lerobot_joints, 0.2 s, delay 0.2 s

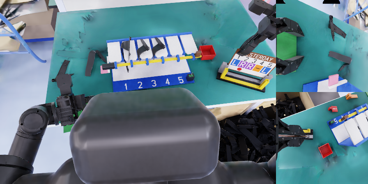R joints -76 -64 69 -62 -9 24 89, 529 -491 151, 4 26 -96, 91 -41 -8, 4. L joints 4 31 -3 -126 91 60 72, 418 233 11, 53 8 -85, 14 -99 0, 71. Camera 5 4 775, 50 -4 -87, -7 -100 0
{"right_j1.pos": -75.9, "right_j2.pos": -63.6, "right_j3.pos": 69.5, "right_j4.pos": -61.7, "right_j5.pos": -9.5, "right_j6.pos": 23.8, "right_j7.pos": 89.4, "right_grip.pos": 4, "left_j1.pos": 3.7, "left_j2.pos": 31.4, "left_j3.pos": -3.3, "left_j4.pos": -126.3, "left_j5.pos": 90.5, "left_j6.pos": 60.4, "left_j7.pos": 72.5, "left_grip.pos": 65}

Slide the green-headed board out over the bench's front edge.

{"right_j1.pos": -78.1, "right_j2.pos": -63.1, "right_j3.pos": 75.0, "right_j4.pos": -59.7, "right_j5.pos": -12.7, "right_j6.pos": 21.8, "right_j7.pos": 87.4, "right_grip.pos": 0, "left_j1.pos": 3.7, "left_j2.pos": 31.4, "left_j3.pos": -3.3, "left_j4.pos": -126.3, "left_j5.pos": 90.5, "left_j6.pos": 60.4, "left_j7.pos": 72.5, "left_grip.pos": 65}
